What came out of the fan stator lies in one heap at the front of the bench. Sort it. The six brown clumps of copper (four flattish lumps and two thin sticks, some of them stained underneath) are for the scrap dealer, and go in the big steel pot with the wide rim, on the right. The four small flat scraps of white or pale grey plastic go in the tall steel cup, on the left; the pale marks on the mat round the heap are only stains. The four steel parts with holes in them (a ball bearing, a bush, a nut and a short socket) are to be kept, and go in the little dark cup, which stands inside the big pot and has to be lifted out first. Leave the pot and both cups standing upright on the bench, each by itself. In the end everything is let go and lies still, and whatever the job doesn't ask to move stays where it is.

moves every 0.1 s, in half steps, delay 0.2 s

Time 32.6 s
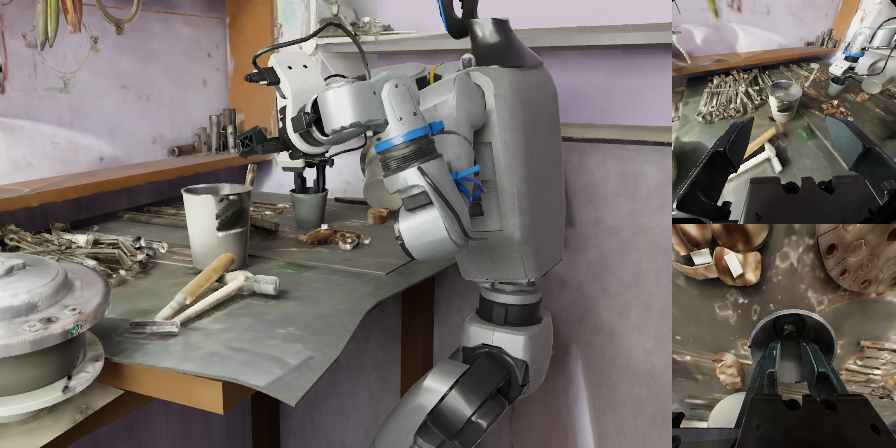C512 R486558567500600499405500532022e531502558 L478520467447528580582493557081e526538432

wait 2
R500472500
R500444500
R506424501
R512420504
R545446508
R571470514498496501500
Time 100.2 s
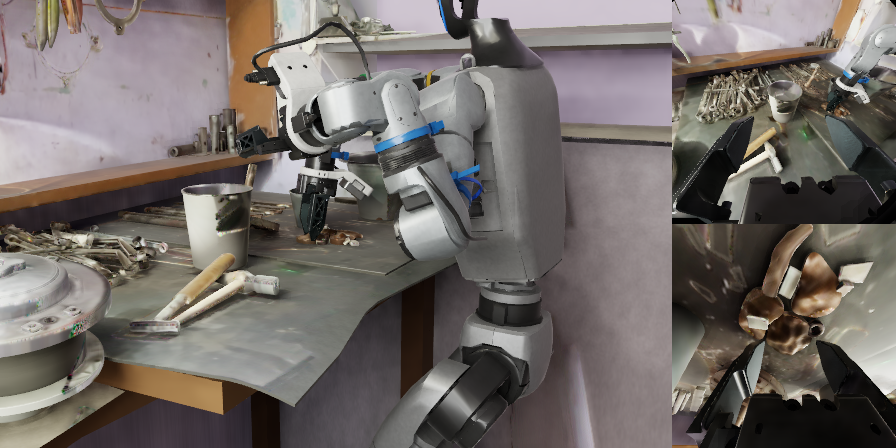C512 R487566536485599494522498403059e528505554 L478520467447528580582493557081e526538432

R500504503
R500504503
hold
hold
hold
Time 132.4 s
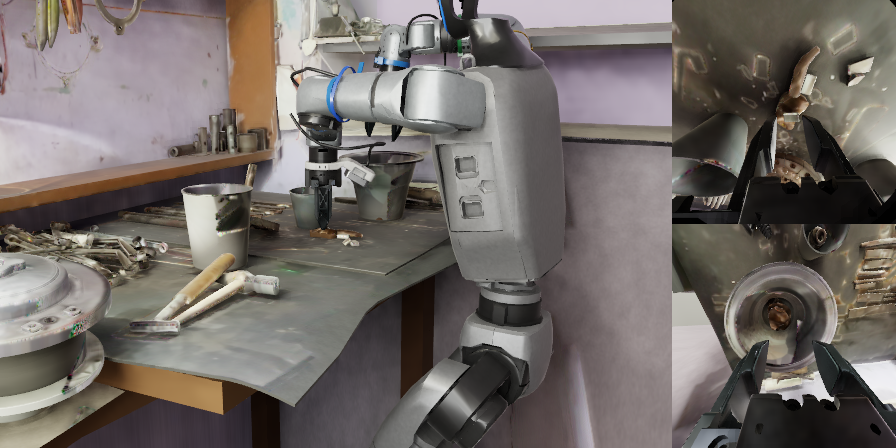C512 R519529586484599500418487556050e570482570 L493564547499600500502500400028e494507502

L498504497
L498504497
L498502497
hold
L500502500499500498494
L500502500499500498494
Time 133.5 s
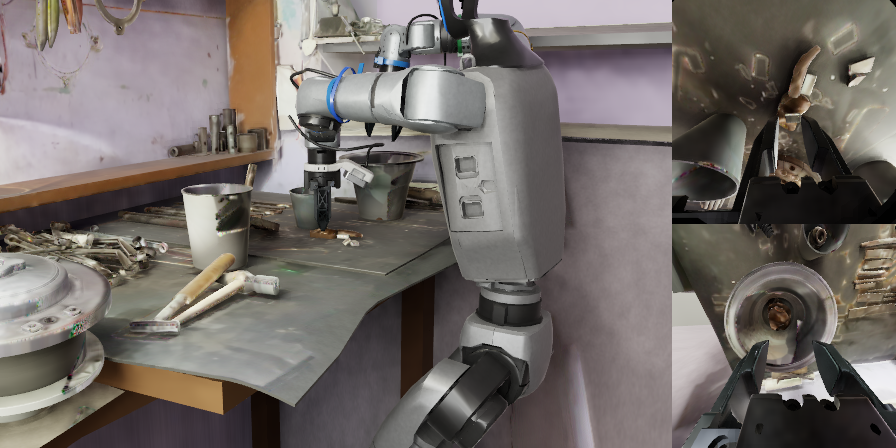C512 R519529586484599500418487556050e570482570 L493564546500600499503499400024e494507502

L500472500500500500494
L500442497500500500504
L494416477506492498500
L487410458509486496500
L484416435512482496500
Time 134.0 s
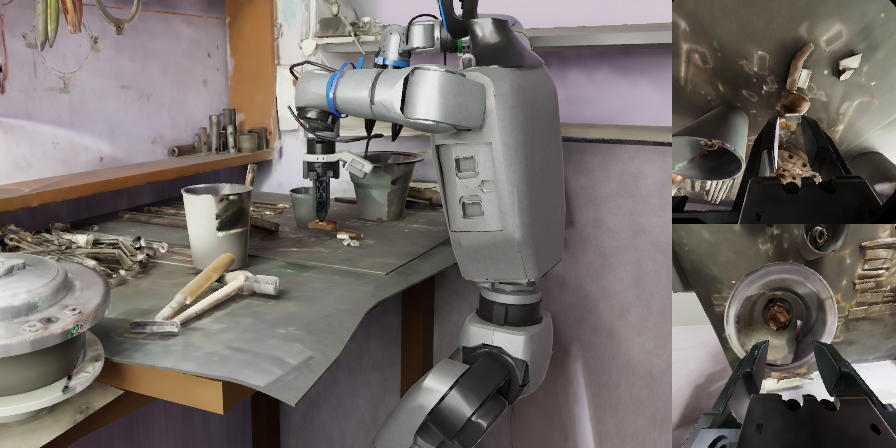C512 R519529586484599500418487556050e570482570 L491556545499600500504500400024e492503498

L487422429512482496500
L491438438512486496500
L494450453509488496500e497460436
L501472477506496498500e503472469
L503490490
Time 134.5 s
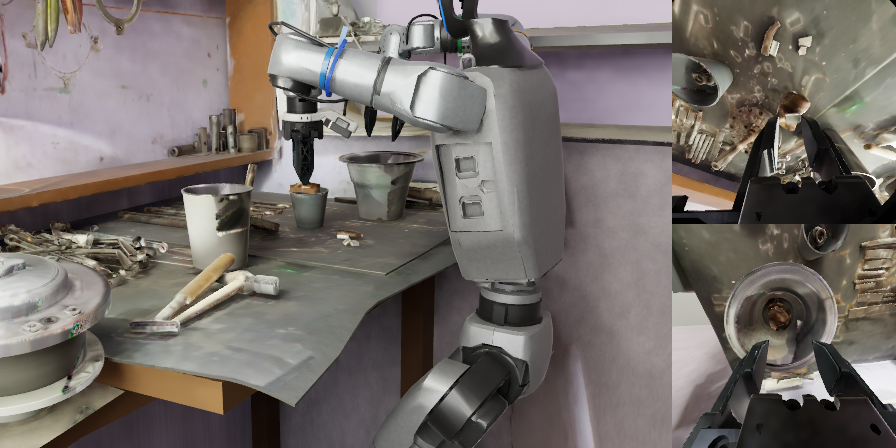C512 R519529586484599500418487556050e570482570 L485540530500600508519508402024e487493482

L506502498
hold
hold
hold
hold
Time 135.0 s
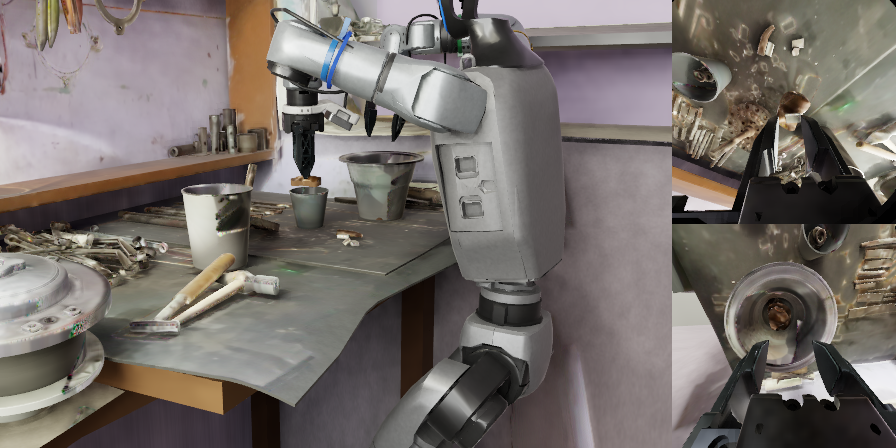C512 R519529586484599500418487556050e570482570 L486539529501600509520508402024e487491480

hold
L502522506497500500500
L505548511493500500500
L506576513487500502500
L502588513485498503500
L500582510488498504500
L496570508492496503500
L492550503
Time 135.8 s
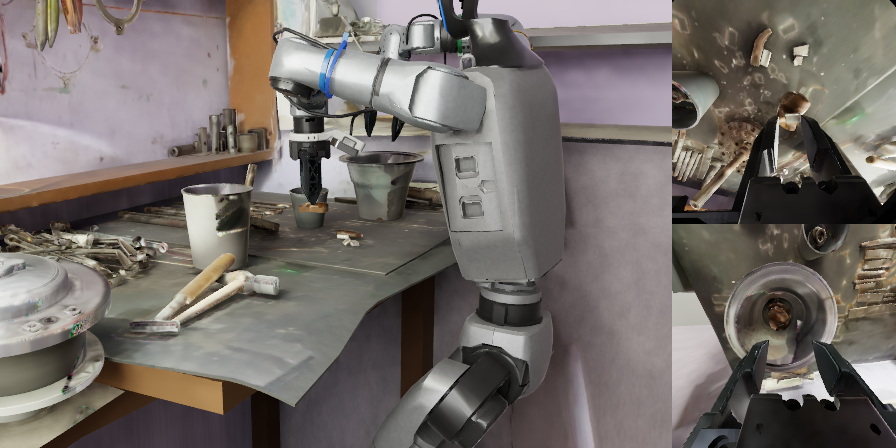C512 R519529586484599500418487556050e570482570 L489554532502600501519500402024e487497486

L494538502
L494532499
L497532500
L497520500
L497510500
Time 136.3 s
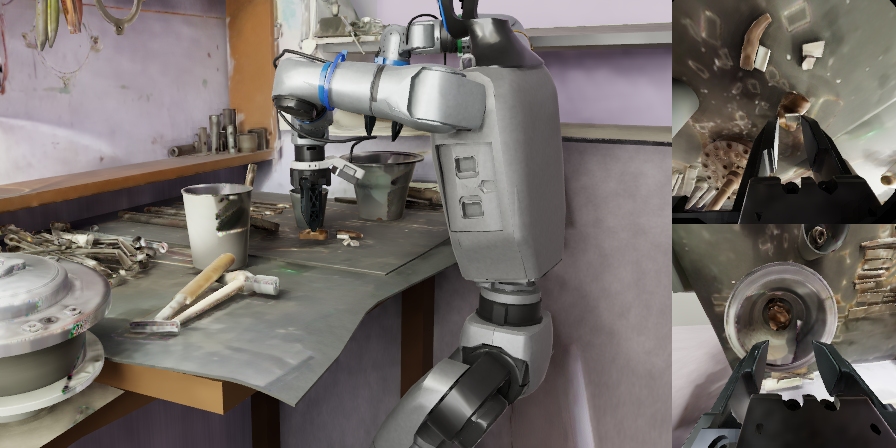C512 R519529586484599500418487556050e570482570 L489563532502600499520499402024e487502489

L497504500500502503514
L499504498498502501506
L499504498
hold
hold
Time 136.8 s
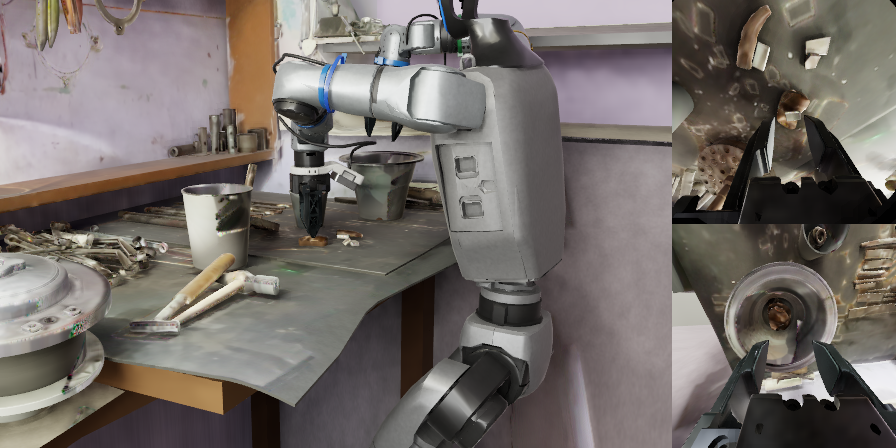C512 R519529586484599500418487556050e570482570 L488564532501600500521499402031e487503489

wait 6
L502492499
L505484497
L507482495500500500494
L508484494500500500494
L506490498502500499495
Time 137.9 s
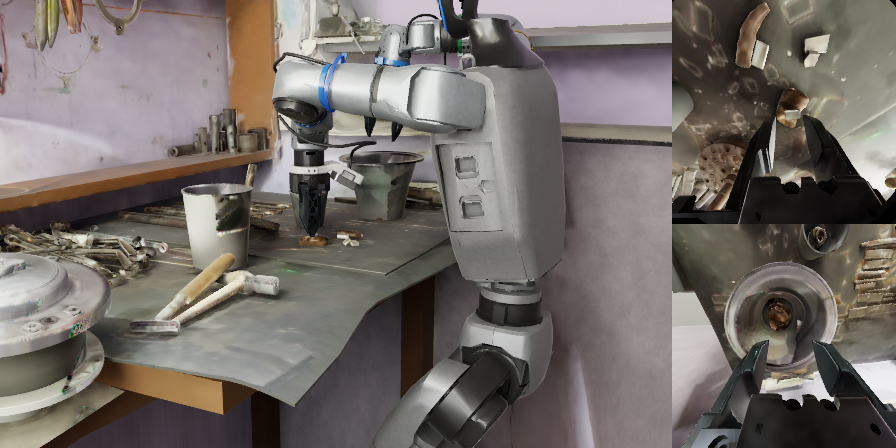C512 R519529586484599500418487556050e570482570 L488563532500600499519499402028e487502489

L504494499
L501494502
L501496502
L501496502
L501496502
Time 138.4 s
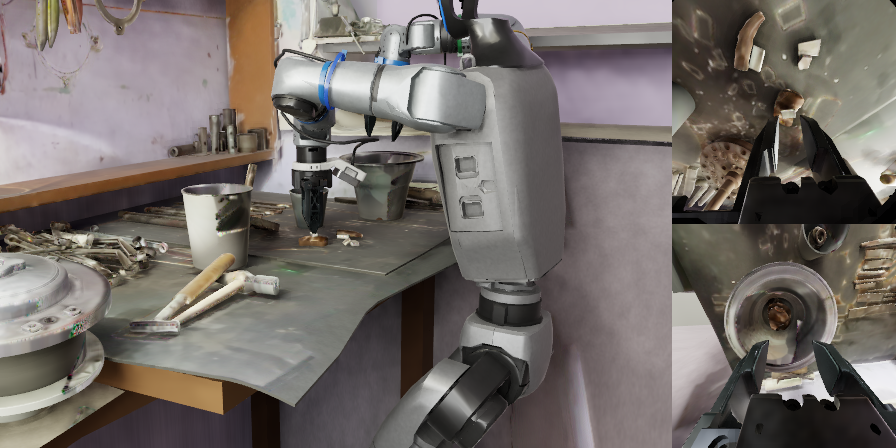C512 R519529586484599500418487556050e570482570 L489562531500600499519499402023e487501489

hold
hold
hold
hold
hold
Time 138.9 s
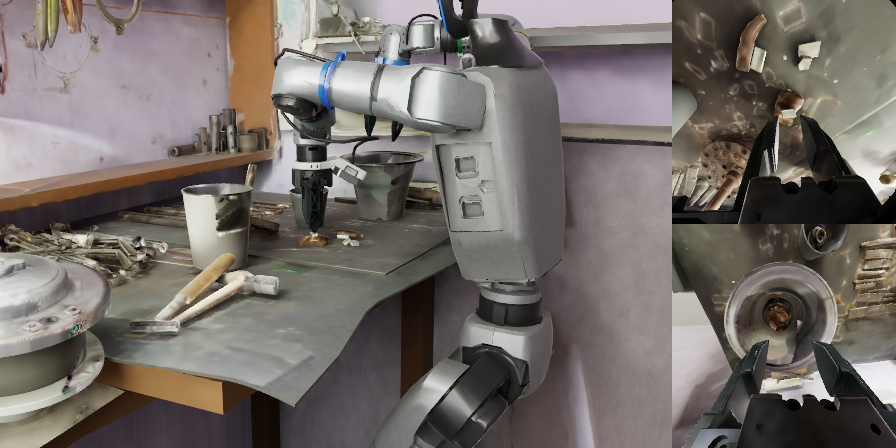C512 R519529586484599500418487556050e570482570 L489562532500600499519499402023e487501489

L500502500500494500500
L499506498500488500500
L499508498500490500500
L502512499
L503512500
L503514500
L502514499
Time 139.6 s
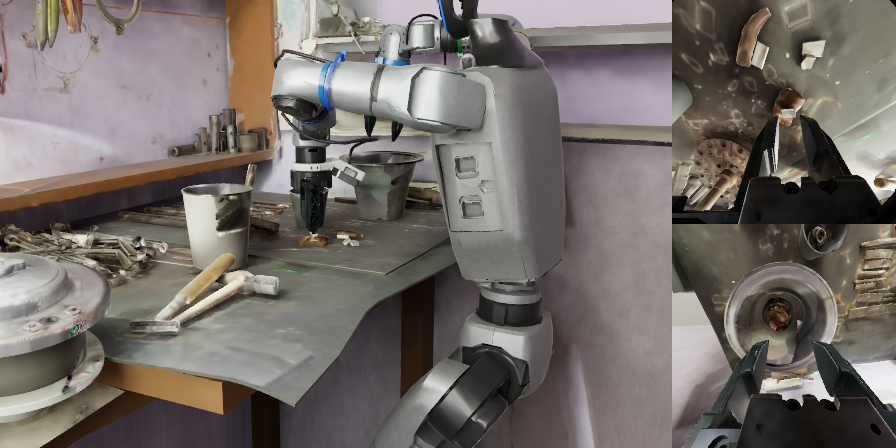C512 R519529586484599500418487556050e570482570 L489562531500600500525500403023e487502489

L499514498
L499514498
L499512498
L500500500
hold
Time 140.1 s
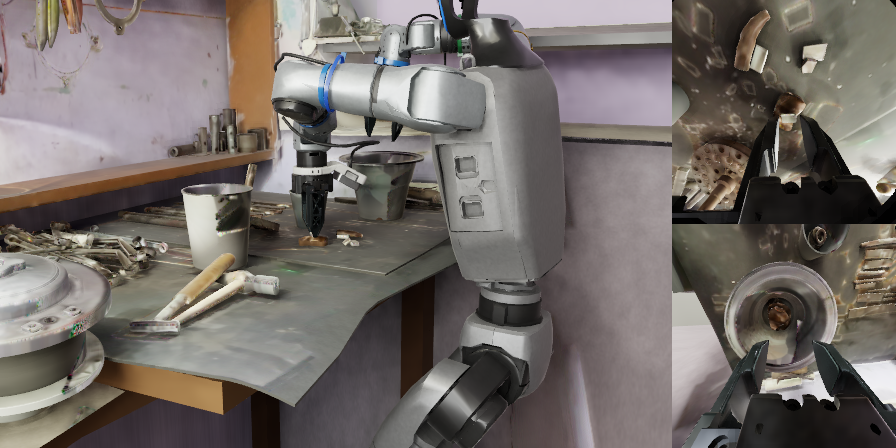C512 R519529586484599500418487556050e570482570 L489564532501600500525500403023e487502489

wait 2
L500502500500500500494
L498502501500500500494
L498502501500500500488
L500502500500500500490
L502502499500500500491
L502502499500500500494
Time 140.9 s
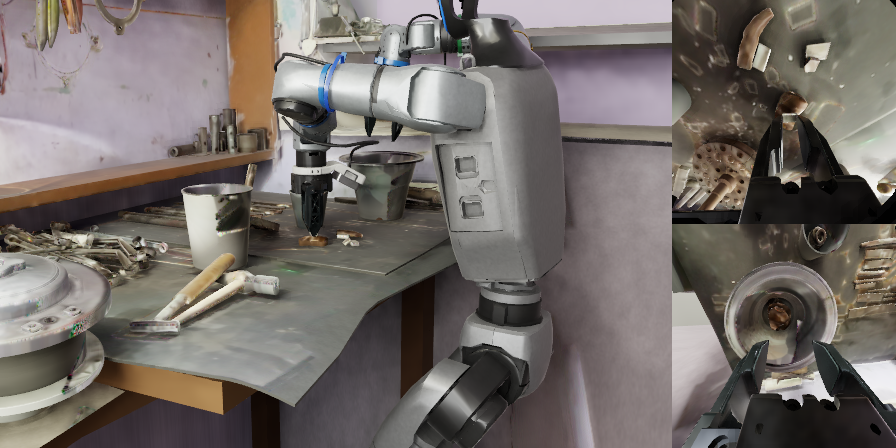C512 R519529586484599500418487556050e570482570 L489564532501600500525500403015e487502489

L502502499500500500495
L500476497500500500504
L500452497
L493424490504500499500
L489412484508500497500
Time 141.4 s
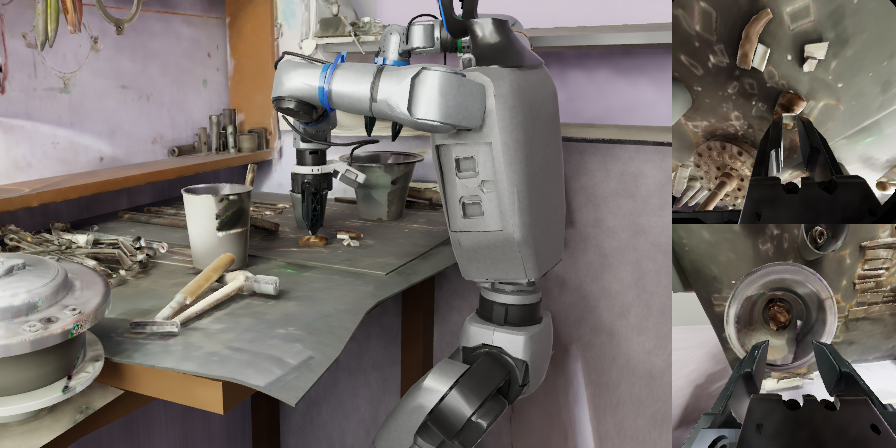C512 R519529586484599500418487556050e570482570 L488560531500600500525500403015e487500487

L482414471512502496500
L481420467513504498500
L483436468512504499500
L488448476510504498500
L495472489506502498500
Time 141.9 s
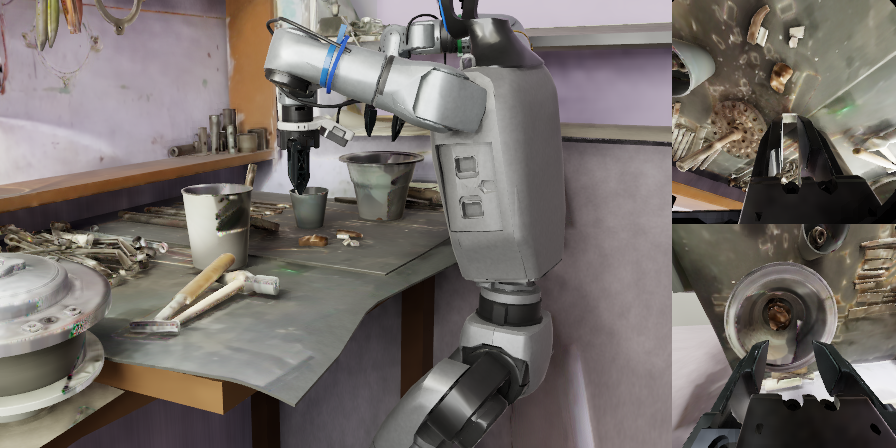C512 R519529586484599500418487556050e570482570 L483544526500600506526506404015e486493478

L500486497
L502494503
L502494503
L501494504
L501494504
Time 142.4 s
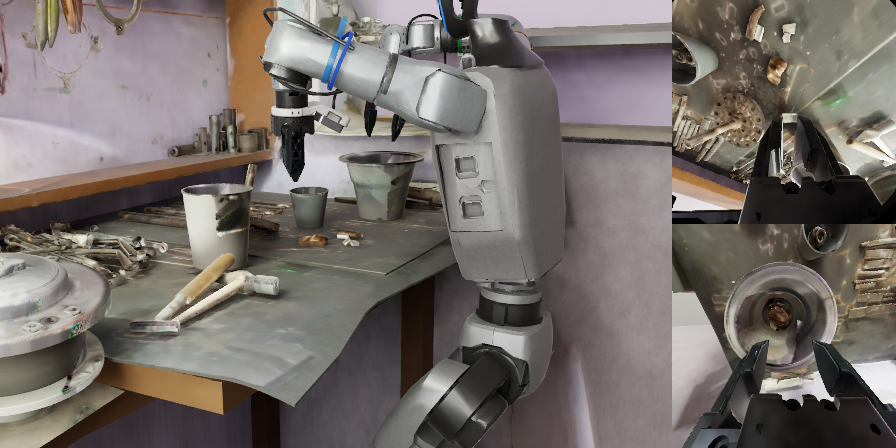C512 R519529586484599500418487556050e570482570 L482539523500600509525508404015e486491473

L500496503
hold
hold
hold
hold
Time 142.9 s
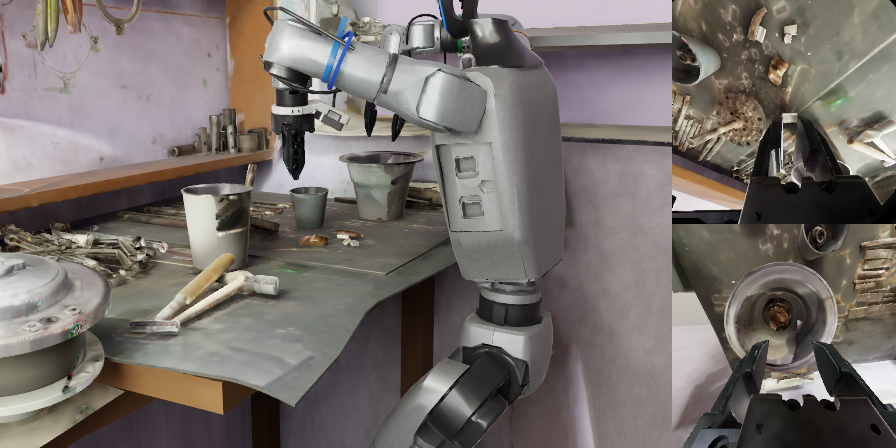C512 R519529586484599500418487556050e570482570 L482539523500600509526509404015e486490473

L481492484503490500500
L460484467504478499500
L433478447504464499500
L418476435503456500500
L406480425498454501500
L402484420494454499500
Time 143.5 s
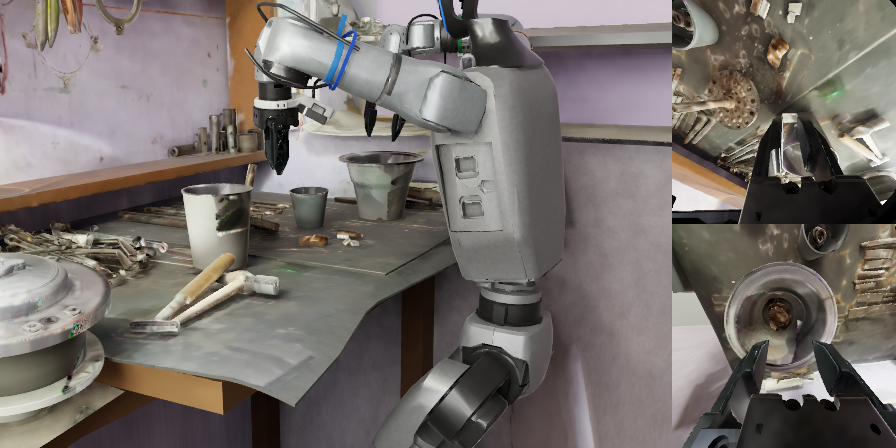C512 R519529586484599500418487556050e570482570 L472535515499599513544512411015e487490467

L417500434492464499500
L435516446492472499500
L463548465489484498500
L482572481488492496500
L493592490488498496500
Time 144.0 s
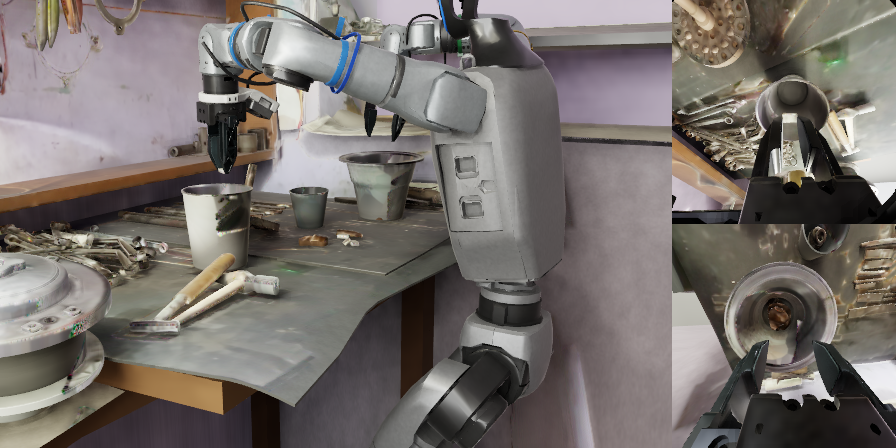C512 R519529586484599500418487556050e570482570 L456536503497600508566508425015e486493464

L495596493489498498500
L497582495492498499500e492522520
L495568496492500499500e493520522
L498540494
L498520494
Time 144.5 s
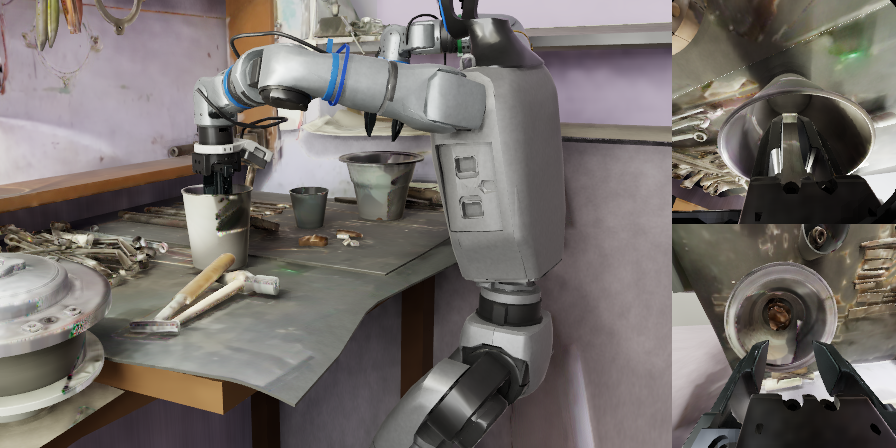C512 R519529586484599500418487556050e570482570 L456553502500600501566501425015e485498466

L498506494500498500514
L499504496500498500509
L501504494
L501504494
L502504496
